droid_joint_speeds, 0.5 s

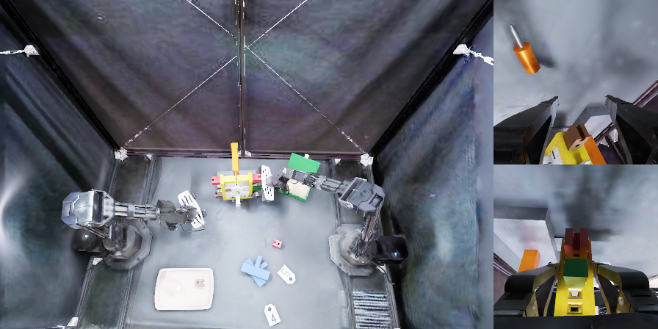R joints -41 15 22 -125 -35 -89, 227 -35 72, -5 64 -77, -99 -11 -2, 42. L joints 12 0 44 40 43 135, 165 180 56, 47 -7 -88, 79 49 38, 49. Camera -241 -32 1236, 45 1 -89, 2 -100 0

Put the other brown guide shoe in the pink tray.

[0.00, 0.00, 0.00, 0.00, 0.00, 0.00, 1.00, 0.14, 0.03, 0.39, 1.88, -0.35, -1.23, 0.17]
